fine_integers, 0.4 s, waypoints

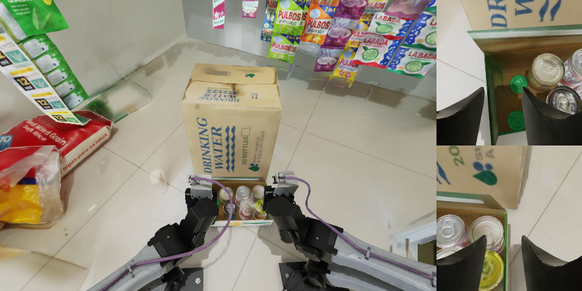R 231 -118 142, 95 0 -32, 0 -100 0, 40. L 222 110 141, 91 -12 -40, -13 -99 0, 42. Camera -81 65 797, 63 -1 -78, -5 -100 -2
23079,-11769,14152,25546,109,18264,4016,22245,11032,14136,25603,-1699,16799,4221

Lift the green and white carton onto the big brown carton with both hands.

23006,-11925,13615,25566,44,18000,3964,22791,12945,12959,25847,-646,17978,4180
